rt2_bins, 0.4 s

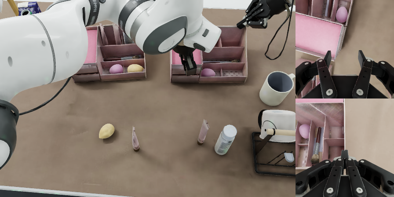R 740 -228 118, -4 64 -77, 100 6 0, 3. L 538 -40 151, 16 -9 -98, -94 -31 -12, 62. Camera -5 -3 863, 50 8 -86, 9 -99 -4

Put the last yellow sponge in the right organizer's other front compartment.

0 128 128 128 128 128 128 255 107 157 121 130 133 145 77
